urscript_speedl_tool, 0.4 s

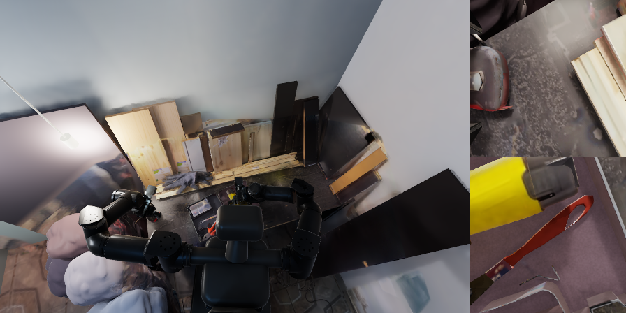R 54 1368 435, 0 100 0, 100 0 8, 98. L -460 1355 369, -1 100 0, 98 1 -20, 85. Camera 1393, 2 87 50, 100 -2 0

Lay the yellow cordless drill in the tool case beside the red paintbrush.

speedl(in_tool([0.000, 0.000, 0.022, 0.00, 0.00, 0.00]), a=5) # right
rq_move(55) # right
speedl(in_tool([0.001, 0.000, 0.018, 0.00, 0.00, 0.00]), a=5) # left
rq_move(50) # left
